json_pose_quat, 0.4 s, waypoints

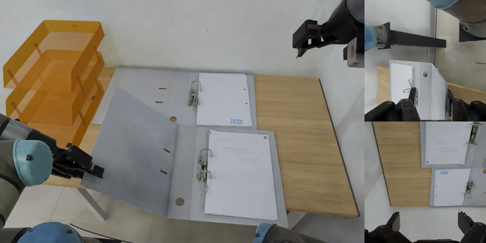R 383 -237 428, 48 -1 -88, 2 100 0, 87. L 180 269 209, -1 -69 -73, 1 73 -69, 44. Camera -88 0 774, 62 9 -78, 9 -99 -5
{"right": {"position": [0.383, -0.237, 0.428], "rotation": [0.249, 0.012, 0.968, -0.001], "gripper": 0.087}, "left": {"position": [0.180, 0.269, 0.209], "rotation": [0.001, -0.006, -0.929, 0.369], "gripper": 0.044}}

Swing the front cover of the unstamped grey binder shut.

{"left": {"position": [0.183, 0.214, 0.242], "rotation": [0.002, -0.006, -0.970, 0.242]}}
